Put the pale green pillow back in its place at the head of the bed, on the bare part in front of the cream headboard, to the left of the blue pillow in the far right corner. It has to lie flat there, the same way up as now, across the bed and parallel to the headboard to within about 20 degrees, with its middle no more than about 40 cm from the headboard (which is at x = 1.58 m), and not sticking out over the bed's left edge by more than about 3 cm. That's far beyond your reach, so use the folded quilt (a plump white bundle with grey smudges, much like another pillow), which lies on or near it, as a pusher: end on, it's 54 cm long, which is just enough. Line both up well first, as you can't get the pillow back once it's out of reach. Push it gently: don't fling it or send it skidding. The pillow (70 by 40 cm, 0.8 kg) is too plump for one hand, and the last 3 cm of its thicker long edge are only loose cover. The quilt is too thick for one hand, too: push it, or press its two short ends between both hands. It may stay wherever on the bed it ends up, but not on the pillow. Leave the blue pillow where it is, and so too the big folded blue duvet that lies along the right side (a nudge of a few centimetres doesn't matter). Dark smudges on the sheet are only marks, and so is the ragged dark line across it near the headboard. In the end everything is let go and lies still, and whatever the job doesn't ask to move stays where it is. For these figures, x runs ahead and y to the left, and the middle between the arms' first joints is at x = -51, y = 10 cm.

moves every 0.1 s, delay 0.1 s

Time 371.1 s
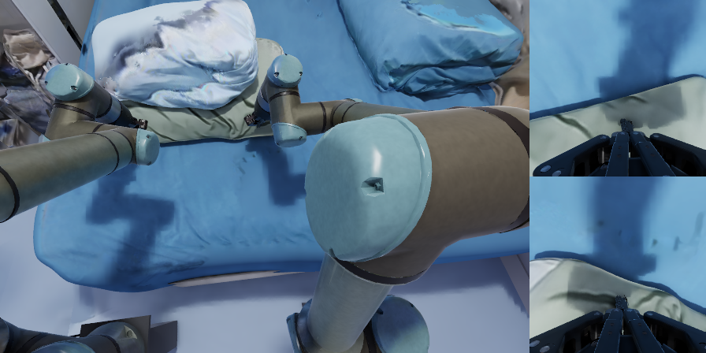C564 R507675386484595527415500448000 L410675374501595531400500506000

R503500485 L500499483
R502498490 L501498490
R503496491500499500500 L499496491500501499514
R506495489 L497494491500503499500
R507494486500498501500 L494492487500503499500
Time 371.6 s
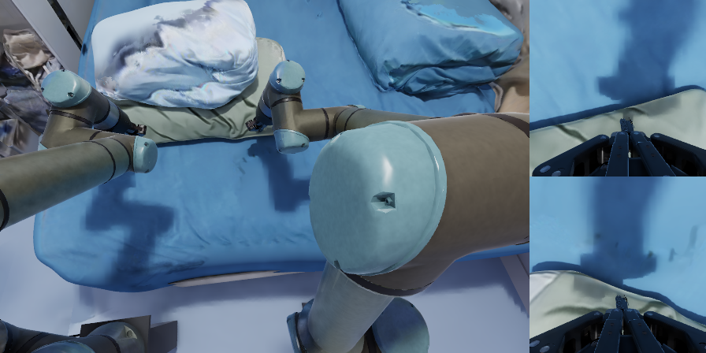C564 R509675381484595526415500447000 L410675369502595531400500507008

R505496491 L496494492500502500490
R506495496501497502514 L494493497500504500500
R509493498502496503511 L492490501501507500500
R513491497503495504510 L489486502501508499510
R508493498502497503500 L493490501501505499510
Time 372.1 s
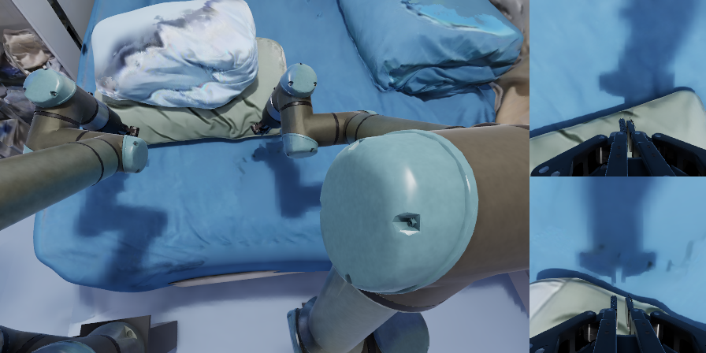C564 R513673378480594526417498444012 L407672366505595530401501514004

R508494500502497502513 L492491503501505500524
R509493501501496502514 L491490504501507500515
R513491502502495503513 L488488506501508500514
R512491501502495504500 L489488506500508499500
R511492501502495504500 L490489505501507499500
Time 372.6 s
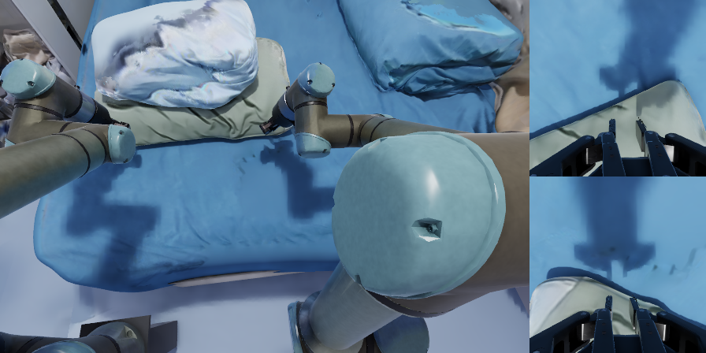C564 R517670378474593527421496438024 L403668368509595530403501524029

R511492502502495504514 L489490506501507499515
R512493503502495503514 L489491506501507500515
R513493503502495504514 L488490508500508500513
R512492503502494504500 L489491507500508500500
R511493503502495504500 L490492507500507499500
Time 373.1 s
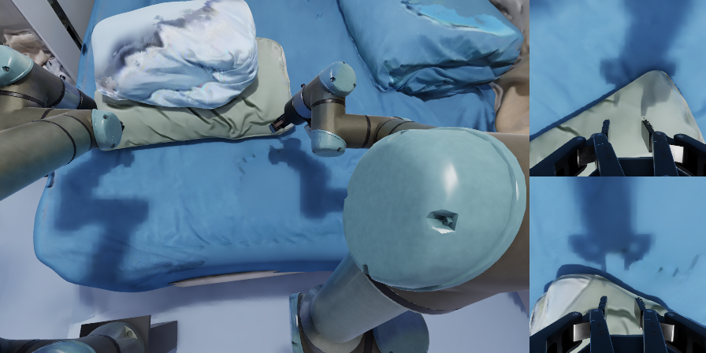C564 R523667379466590527427493432038 L398663370513595530407502536044

R510493505502495503516 L490493507501507499515
R511494506502495503516 L489493509501508499515
R511493507502494504515 L488492509501508500514
R511493507502494504500 L488492509500508500500
R510494507502494504500 L489493508500507500500
